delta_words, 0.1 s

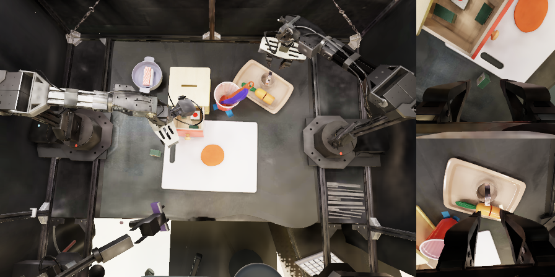R 234 873 441, -1 100 -1, 96 0 -28, 29. L -151 869 186, 2 99 -11, 53 -11 -84, 44. Camera 1019, -1 98 20, 100 1 0

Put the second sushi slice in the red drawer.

R right 0 open 1 L left 20 near 13 tipaway 2 cw 11 tipleft 1 close 1
